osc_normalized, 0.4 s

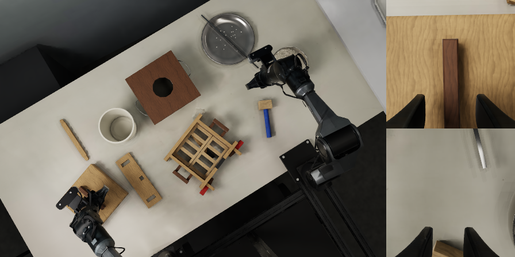R 371 -305 109, 13 7 -99, -6 -100 -8, 24. L 322 404 93, 32 9 -94, 31 -95 1, 39. Camera 247 52 1331, 8 -5 -100, -52 -86 0

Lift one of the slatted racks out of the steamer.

[0.002, 0.295, 0.025, -0.017, 0.013, 0.109, 0.52, 0.000, 0.000, 0.000, 0.000, 0.000, 0.000, 0.20]
